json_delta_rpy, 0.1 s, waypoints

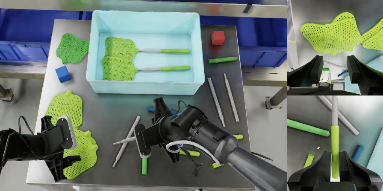R 265 -50 59, 23 20 -95, 91 29 28, 12. L 214 169 53, 22 -45 -86, 94 34 7, 46. Camera 16 9 842, 41 -2 -91, 2 -100 3

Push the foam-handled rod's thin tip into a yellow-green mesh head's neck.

{"right": {"position": {"x": -1.3, "y": -2.8, "z": 0.4}, "rotation": {"roll": -0.6, "pitch": 0.4, "yaw": -0.3}, "grip": 0.00}, "left": {"position": {"x": -10.8, "y": -4.4, "z": -7.4}, "rotation": {"roll": -0.8, "pitch": 4.0, "yaw": -0.1}, "grip": 0.54}}
